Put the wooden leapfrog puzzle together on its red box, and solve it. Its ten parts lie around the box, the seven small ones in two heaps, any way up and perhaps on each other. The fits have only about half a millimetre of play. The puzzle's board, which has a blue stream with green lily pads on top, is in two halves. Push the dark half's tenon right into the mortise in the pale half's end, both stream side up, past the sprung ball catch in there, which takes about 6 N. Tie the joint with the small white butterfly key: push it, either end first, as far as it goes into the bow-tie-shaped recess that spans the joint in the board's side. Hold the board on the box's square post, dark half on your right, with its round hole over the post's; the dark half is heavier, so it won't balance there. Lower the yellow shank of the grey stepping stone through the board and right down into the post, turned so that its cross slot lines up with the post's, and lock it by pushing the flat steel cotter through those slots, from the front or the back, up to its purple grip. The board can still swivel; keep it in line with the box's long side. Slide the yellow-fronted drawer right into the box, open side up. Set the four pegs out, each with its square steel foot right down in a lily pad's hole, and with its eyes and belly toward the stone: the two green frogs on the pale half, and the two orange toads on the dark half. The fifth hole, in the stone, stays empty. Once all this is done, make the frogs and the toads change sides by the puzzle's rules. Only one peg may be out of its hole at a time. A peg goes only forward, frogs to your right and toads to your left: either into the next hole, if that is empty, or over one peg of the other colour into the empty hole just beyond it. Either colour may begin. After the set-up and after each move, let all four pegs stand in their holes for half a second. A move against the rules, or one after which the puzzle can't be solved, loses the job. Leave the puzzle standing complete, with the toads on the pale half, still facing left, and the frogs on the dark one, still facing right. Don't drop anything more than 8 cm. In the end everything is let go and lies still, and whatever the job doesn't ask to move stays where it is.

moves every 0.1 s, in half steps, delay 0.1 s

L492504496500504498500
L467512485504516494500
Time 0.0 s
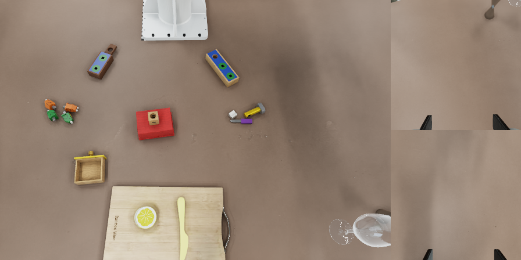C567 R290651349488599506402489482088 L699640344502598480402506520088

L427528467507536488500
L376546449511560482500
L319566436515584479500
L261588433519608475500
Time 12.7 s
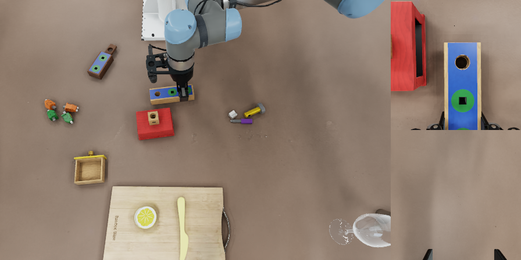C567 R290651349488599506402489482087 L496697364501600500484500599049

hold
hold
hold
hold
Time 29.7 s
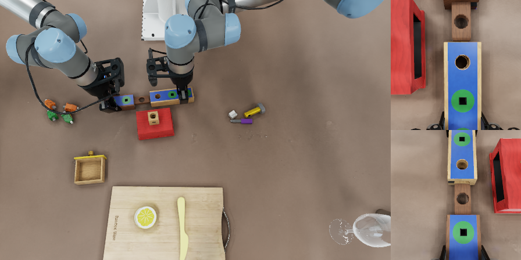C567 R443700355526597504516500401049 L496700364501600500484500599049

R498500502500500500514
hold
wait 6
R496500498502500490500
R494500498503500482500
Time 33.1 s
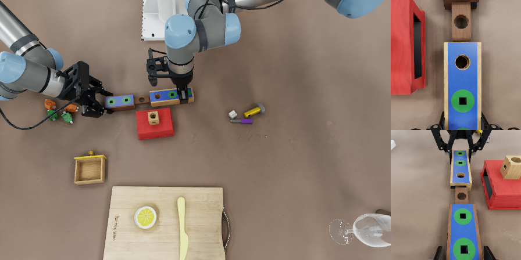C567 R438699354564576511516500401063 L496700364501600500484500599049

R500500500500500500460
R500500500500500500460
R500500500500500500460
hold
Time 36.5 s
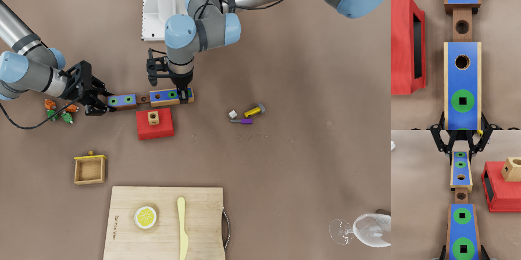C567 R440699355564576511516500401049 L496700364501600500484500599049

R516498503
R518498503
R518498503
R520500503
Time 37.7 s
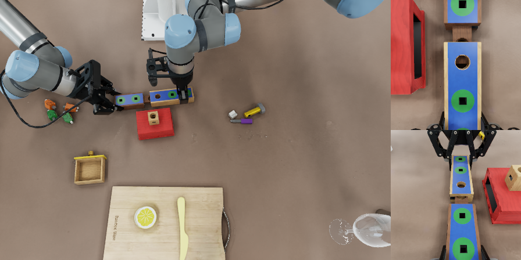C567 R446699356564576511516500401049 L496700364501600500484500599049

R516498503
R514498503
R514498503
R512498501
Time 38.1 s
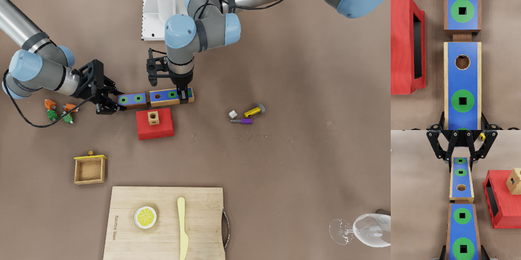C567 R448699356564576511516500401049 L496700364501600500484500599049

R512498501
R512498501
R512500501
R510500500
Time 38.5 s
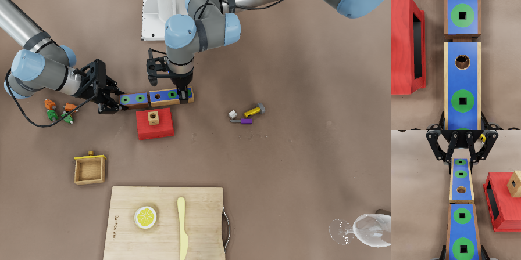C567 R450699357564576511516500401049 L496700364501600500484500599049

R510500500
R510500500
R510500500
R510500500
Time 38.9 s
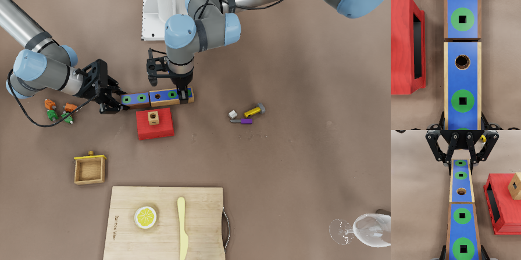C567 R451699357564576511516500401049 L496700364501600500484500599049

R508500500
R508500500
R506500500
R508500500
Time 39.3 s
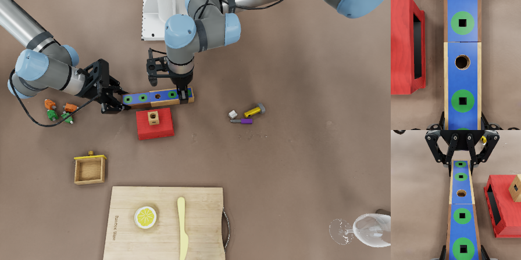C567 R452699357563577511516500401049 L496700364501600500484500599049

R510498500
R510498500
R500500500
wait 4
R499456482 L499456482
R498414462 L500414462
R498380446 L498380446
R495362436 L495358436
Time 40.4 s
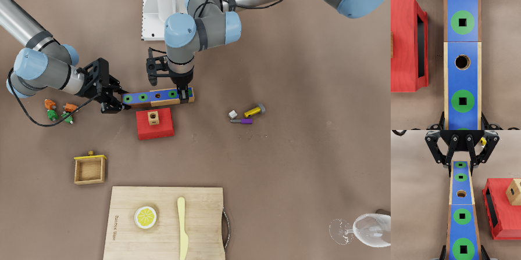C567 R452695355564576511516501401049 L496696362501600500484500599049

R495378438 L495374438
R495398442 L495394442
R496428446 L496424446
R496452450 L496448450
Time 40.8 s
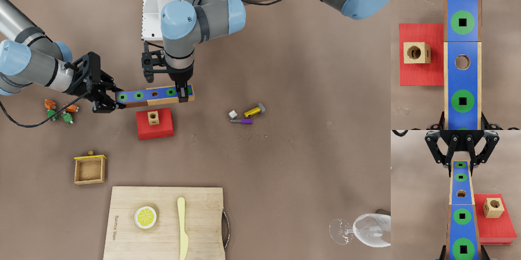C567 R452680348564576511516501401049 L496681354501600500484500599049

R498468454 L496464454
R498480462 L498476462
R497488466 L497484466
R497492468 L497490468
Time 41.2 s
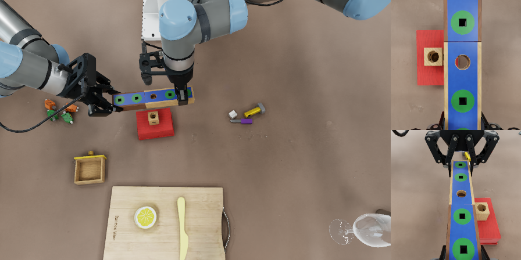C567 R451676343564576511516501401049 L496677350501600500484500599049

R497496468 L497492468
R497498470 L497494470
R497498472 L497494472
R497498474 L497494474
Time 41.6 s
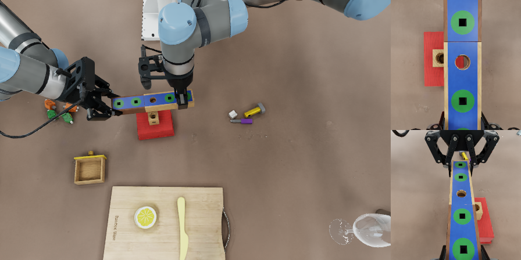C567 R451676339564576511516501401049 L496677346501600500484500599049

R497498476 L497496476
R497498478 L497496478
R497498480 L497496480
R497498482 L497496482500500502490
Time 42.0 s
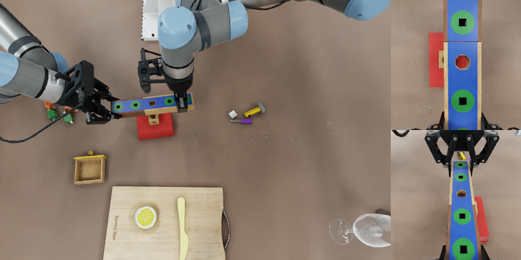C567 R451676337564576511516501401049 L495677344501600500484500599049

R499498482 L497496482
R499498484 L497494484
R499498484 L499494486
R499498486 L497494486
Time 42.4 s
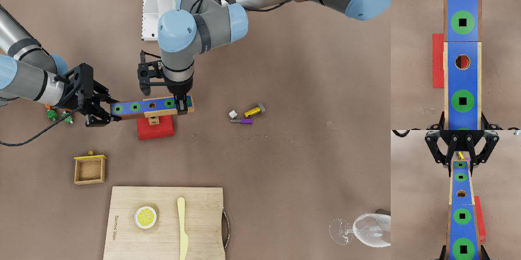C567 R451676335564576511516501401049 L495677342501600500484500599049

R499498488 L497494488
R499498488 L497494488
R499498488 L497494488
R499498488 L497494488
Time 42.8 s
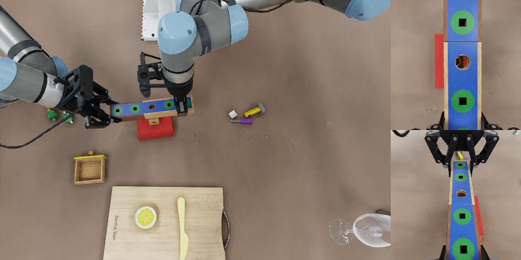C567 R451676334564576511516501401049 L495677341501600500484500599049

R499498488 L497494488
R497498488 L497494488
R497498488 L497494488
R499498488 L497494488
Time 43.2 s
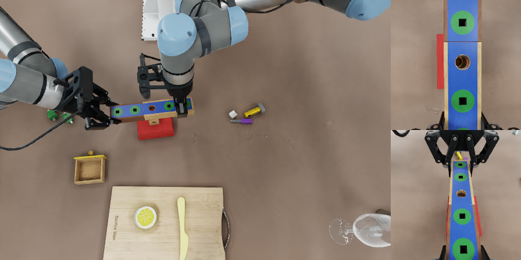C567 R451676333564576511516501401049 L495677340501600500484500599049

R499498488 L497494488
R498498490 L498494490
R498498492 L498494492
R498498494 L498494494
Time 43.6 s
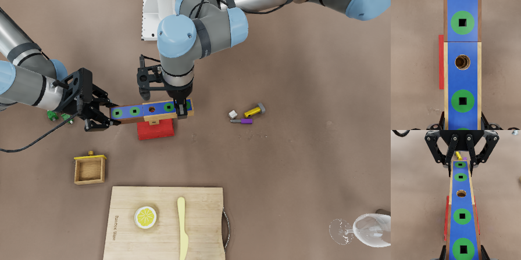C567 R451676332564576511516501401049 L495677339501600500484500599049

R498498496 L498494496
R498498496 L498496496
L498496498
L498496498
hold
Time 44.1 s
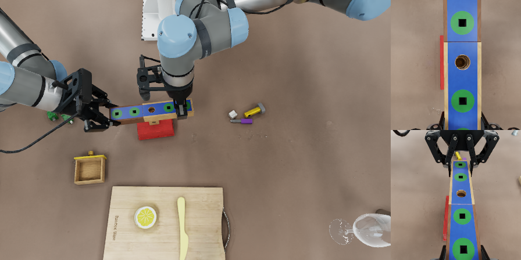C567 R451676332564576511516500401049 L495677339500600500484500599049

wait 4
R500504502 L500504500
R500506502 L500506500
R500508502 L500508500
R500510502 L500510500
R500510502 L500510502
R502510502 L500510502
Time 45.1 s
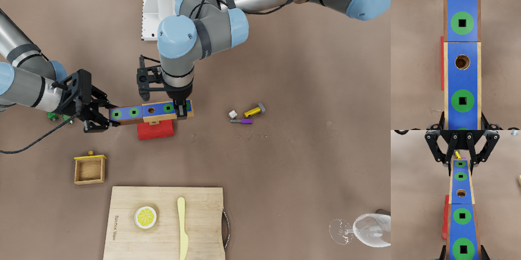C567 R451677331564576510516500401049 L495677338500600500484500599049

R502508502 L500510502
R502508502 L500510502
R502508502 L502512502
R502506502 L502510502
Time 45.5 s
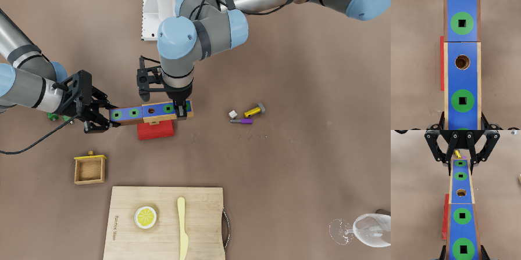C567 R451678331564576510516500401049 L495678338500600500484500599049

R502506502 L502510502
R502506502 L502512502
R502508502 L502512502
R504508502 L502514502
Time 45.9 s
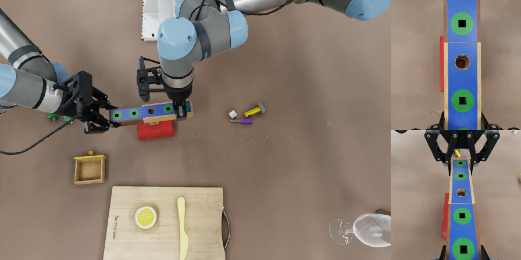C567 R451678331564576510516500401049 L495678338500600500484500599049

R504506502 L502512502
R504504502 L502510502
R504502502 L502508502
R504502502 L502506502
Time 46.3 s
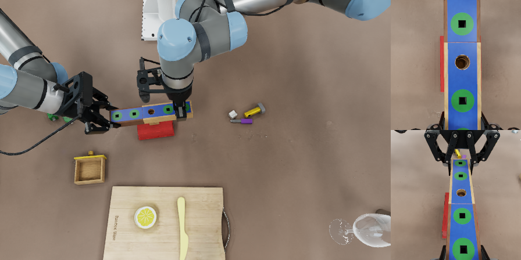C567 R451679331564576510516500401049 L495679338500600500484500599049

R504500502 L502506502
L502504502
hold
hold
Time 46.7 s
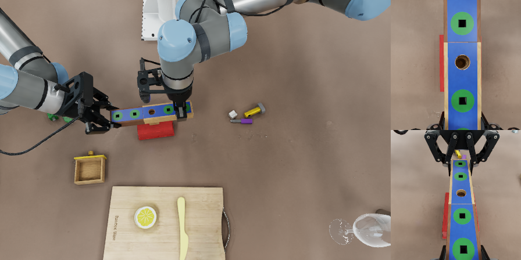C567 R451679332564576511516500401049 L495680339500600500484500599049

hold
hold
L500498500500500500518
L500498500500500500518
L500498500500500500518
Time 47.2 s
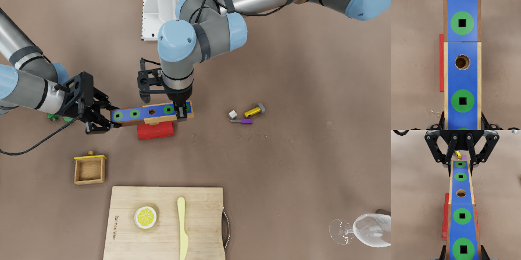C567 R451679332564576511516500401049 L495680339500600500484500599049

L500498500500500500518
L500498500500500500515
hold
hold
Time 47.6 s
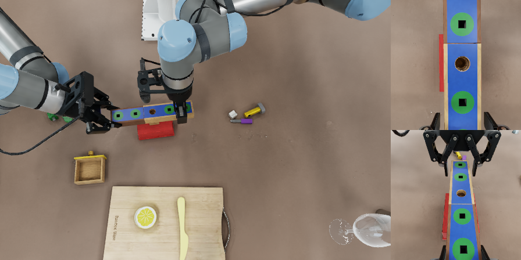C567 R451679332564576511516500401049 L495680339500600500484500599067

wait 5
L500466498
L500430498
L500398500
L498374500
L498398500
L498428500
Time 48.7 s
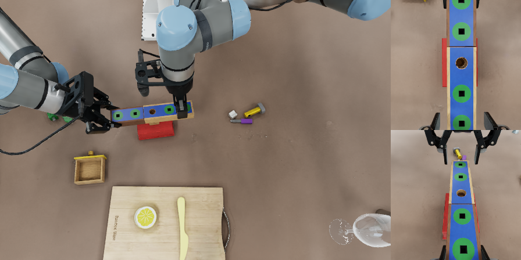C567 R451679332564576511516500401049 L495669339500600500484500599067

L498458500
L498478500
L498490500
hold
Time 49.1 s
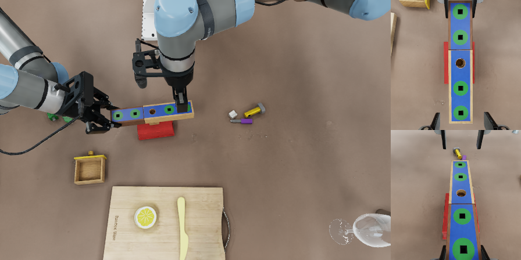C567 R451679332564576511516500401049 L495662339500600500484500599067

L498504500
L500508500
L500508500
L500508500
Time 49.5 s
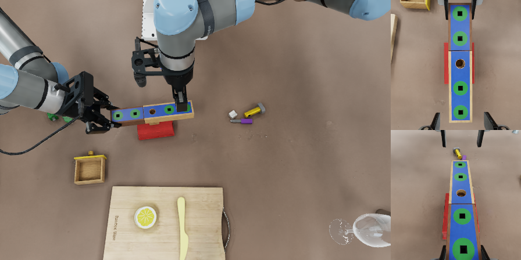C567 R451679332564576511516500401049 L495661338500600500484500599067

L500508502
L500506502
L502504502
hold
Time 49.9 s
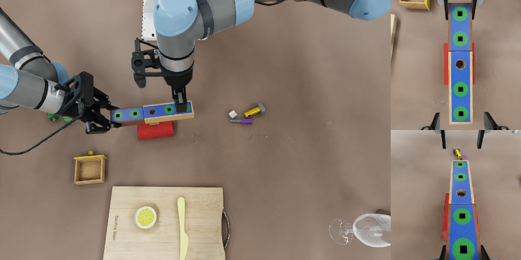C567 R451679332564576511516500401049 L495662338500600500484500599067

hold
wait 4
L502500500500502500500
L508506498498510502500
L518514499496522506500
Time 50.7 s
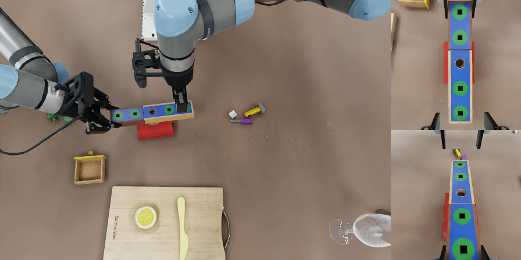C567 R451679332564576511516500401049 L495662339500600500484500599067

L530524497494536508500
L542532498491552512500
L554538498487564513500
L566540501483576513500
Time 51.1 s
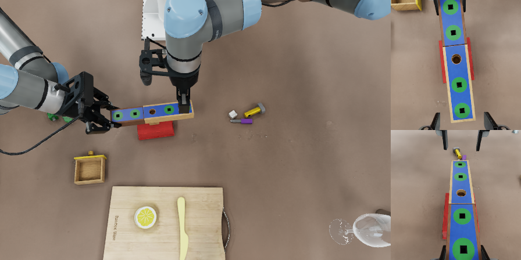C567 R451679332564576511516500401049 L499666339496600498500502600067

L576540503479586515500
L586538508477594515500
L592532512473600515500
L593526516471602513500
